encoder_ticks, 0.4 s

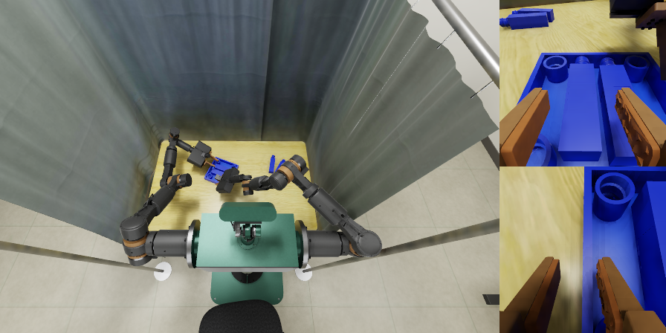R joints 9 133 98 67 123 17 -144, 400 178 49, 24 62 -75, 93 -36 0, 19. L joints -142 -98 75 -38 -50 113 101, 518 201 75, -35 -86 -36, -93 38 0, 36. Camera -133 2 1233, 48 -1 -88, 0 -100 1
2145,3567,3168,2813,3445,2238,406,19,436,936,2902,1612,1479,3331,3199,36

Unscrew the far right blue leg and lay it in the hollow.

2336,3537,3273,2957,3440,2252,424,21,394,939,2867,1537,1461,3414,3108,35
